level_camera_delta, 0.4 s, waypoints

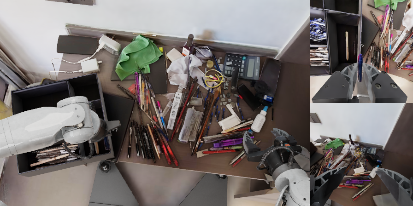R 315 913 210, -13 59 80, 99 2 14, 79. L -164 994 227, 12 99 8, 96 -14 25, 10. Camera 1148, 0 95 32, 100 0 0

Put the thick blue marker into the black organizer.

L478500503501501500490
